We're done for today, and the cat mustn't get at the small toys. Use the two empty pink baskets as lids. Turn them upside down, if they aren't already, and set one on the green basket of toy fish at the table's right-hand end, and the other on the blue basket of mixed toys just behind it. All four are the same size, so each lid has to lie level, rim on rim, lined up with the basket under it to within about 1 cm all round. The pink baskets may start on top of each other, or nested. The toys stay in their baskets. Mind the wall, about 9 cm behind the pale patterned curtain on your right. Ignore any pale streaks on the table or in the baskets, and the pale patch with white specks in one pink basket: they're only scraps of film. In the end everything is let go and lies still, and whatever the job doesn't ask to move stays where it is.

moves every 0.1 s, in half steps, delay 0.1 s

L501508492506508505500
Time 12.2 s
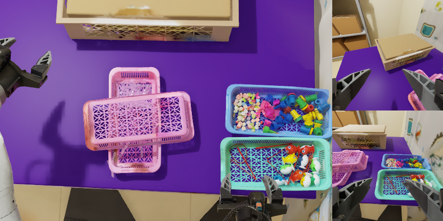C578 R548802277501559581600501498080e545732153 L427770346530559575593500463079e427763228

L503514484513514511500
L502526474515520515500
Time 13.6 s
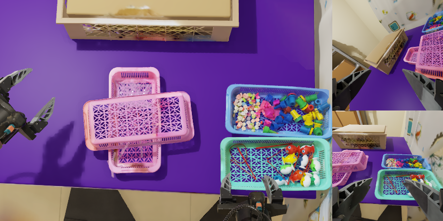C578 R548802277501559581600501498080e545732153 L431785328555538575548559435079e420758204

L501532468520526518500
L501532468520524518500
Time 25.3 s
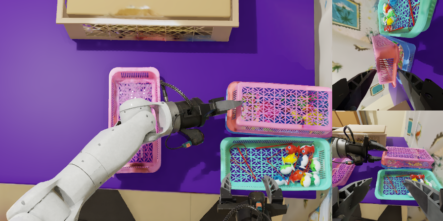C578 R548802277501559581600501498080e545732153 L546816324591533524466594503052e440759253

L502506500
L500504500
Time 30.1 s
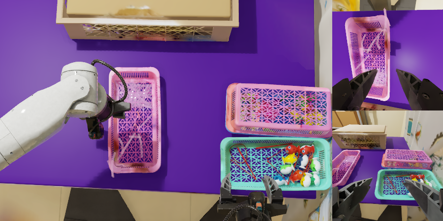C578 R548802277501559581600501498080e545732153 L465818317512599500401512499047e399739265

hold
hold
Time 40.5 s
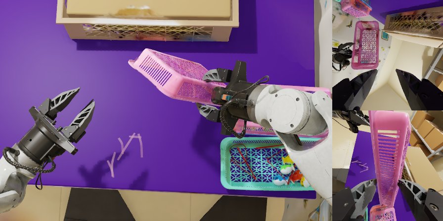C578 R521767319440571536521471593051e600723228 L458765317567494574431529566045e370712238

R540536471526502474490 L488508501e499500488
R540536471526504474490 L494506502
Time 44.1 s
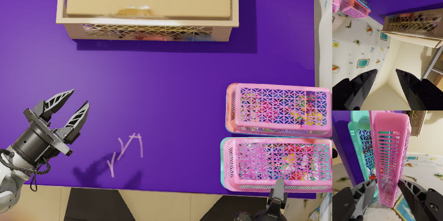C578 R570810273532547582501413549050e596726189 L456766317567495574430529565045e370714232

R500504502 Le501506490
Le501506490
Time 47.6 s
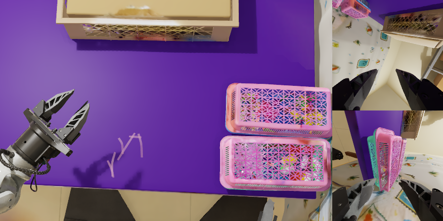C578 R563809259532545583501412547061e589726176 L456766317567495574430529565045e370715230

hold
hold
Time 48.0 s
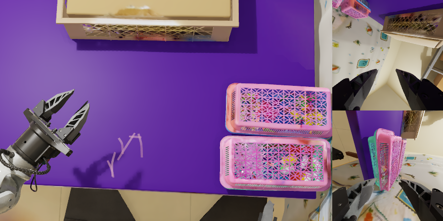C578 R563809259533545583501412547061e589725175 L456766317567495574430529565045e370715230

hold
hold
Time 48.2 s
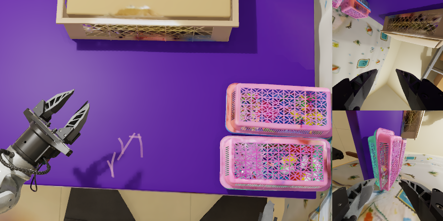C578 R563809259533545583501412547061e589725175 L456766317567495574430529565045e370715230

hold
hold
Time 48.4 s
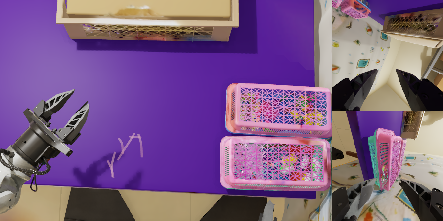C578 R563809259533545583501412547061e589725175 L456766317567495574430529565045e370715230

hold
hold
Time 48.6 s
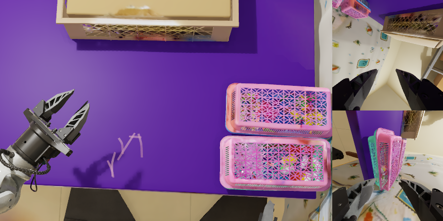C578 R563809259533545583501412547061e589725175 L456766317567495574430529565045e370715230

hold
hold
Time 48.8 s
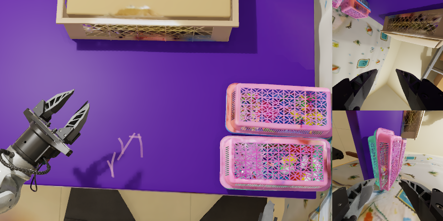C578 R563809259533545583501412547061e589725175 L456766317567495574430529565045e370715230

done
